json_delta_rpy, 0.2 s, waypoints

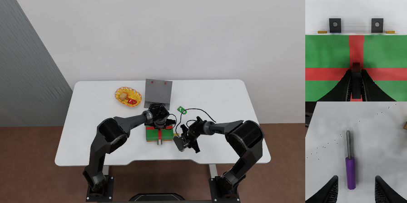R 207 -144 49, 3 4 -100, 90 44 5, 37. L 284 8 94, 18 1 -98, 5 -100 0, 10. Camera -156 42 1027, 54 0 -84, 1 -100 0

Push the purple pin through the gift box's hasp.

{"right": {"position": {"x": -4.2, "y": -3.8, "z": -6.9}, "rotation": {"roll": -2.2, "pitch": 1.6, "yaw": 2.8}, "grip": 0.38}, "left": {"position": {"x": 0.9, "y": -0.5, "z": -0.6}, "rotation": {"roll": -0.3, "pitch": 0.0, "yaw": 0.7}, "grip": 0.00}}
